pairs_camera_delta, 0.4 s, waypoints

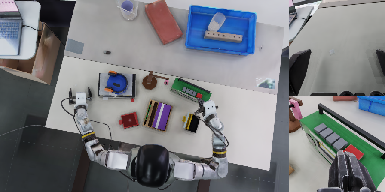R 267 20 1227, -34 -72 60, 92 -37 8, 0. L -338 -36 1326, -20 -84 51, 96 -7 26, 81. Camera 1333, 0 -16 -99

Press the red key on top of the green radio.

R: position x=+8 y=-15 z=+0 rotation rx=-0.7 ry=+1.0 rz=+0.9 | L: position x=+0 y=+0 z=+0
